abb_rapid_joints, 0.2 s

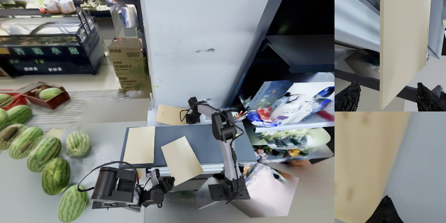R joints 14 139 107 -48 -7 13, 477 -171 -15, 12 15 -98, 3 -99 -14, 0. L joints -95 104 11 56 -37 -100, 72 6 11, 53 -69 -50, 10 -53 84, 58. Camera -115 36 885, 62 -4 -78, -5 -100 0
T_ROB_R: MoveAbsJ [14.1,139.1,106.6,-48.4,-6.6,12.9], vmax, fine, tool0;
T_ROB_R: g_MoveTo 0.0;
T_ROB_L: MoveAbsJ [-94.9,104.5,10.7,56.3,-36.5,-99.6], vmax, fine, tool0;
T_ROB_L: g_MoveTo 57.9;

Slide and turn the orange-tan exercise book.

T_ROB_R: MoveAbsJ [16.9,141.5,110.4,-51.1,-9.3,17.6], vmax, fine, tool0;
T_ROB_R: g_MoveTo 0.1;
